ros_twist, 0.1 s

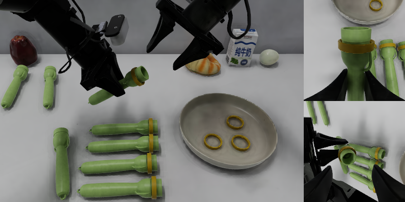R 402 -39 183, -3 61 -79, -2 -79 -61, 56. L 398 53 106, -3 -54 -84, -100 4 2, 20. Camera 10 -10 429, 73 -1 -68, 0 -100 1

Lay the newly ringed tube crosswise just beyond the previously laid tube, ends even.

right_twist: {linear: {x: -0.005, y: -0.110, z: -0.078}, angular: {x: -0.44, y: -0.02, z: 0.09}}
right_gripper: {position: 0.057}
left_twist: {linear: {x: 0.002, y: -0.014, z: -0.022}, angular: {x: 0.47, y: -0.03, z: 0.06}}
left_gripper: {position: 0.006}
